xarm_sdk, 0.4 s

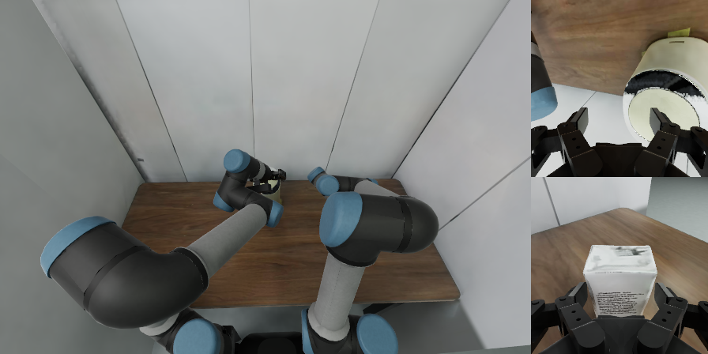R 408 -355 62, -56 -66 -50, -77 64 1, 76. L 542 9 202, 38 -48 -79, 19 88 -44, 70. Camera -63 73 926, 65 -3 -76, -3 -100 1
right.set_servo_cartesian([408.1, -355.3, 62.4, 179.3, -60.1, -129.3])
right.set_gripper_position(763)
left.set_servo_cartesian([542.0, 9.1, 201.6, -150.8, 25.0, -178.8])
left.set_gripper_position(703)

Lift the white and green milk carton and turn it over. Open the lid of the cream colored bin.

right.set_servo_cartesian([404.8, -359.4, 60.5, 179.7, -60.0, -129.7])
right.set_gripper_position(554)
left.set_servo_cartesian([549.1, 10.1, 173.7, -149.9, 24.9, -178.8])
left.set_gripper_position(700)
